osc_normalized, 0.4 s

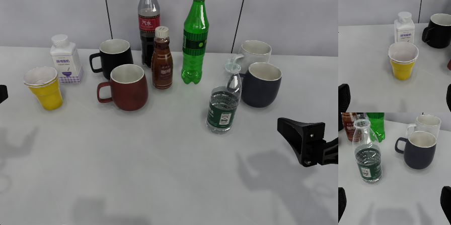R 237 -241 165, 87 25 -43, 29 -96 3, 100. L 279 292 166, 89 -5 -45, -6 -100 -1, 100. Camera 0 -28 398, 72 0 -70, 2 -100 2

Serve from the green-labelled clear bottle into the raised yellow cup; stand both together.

[0.083, 0.137, -0.107, 0.024, -0.017, 0.088, -1.00, 0.151, -0.024, -0.129, 0.003, -0.040, -0.010, -1.00]
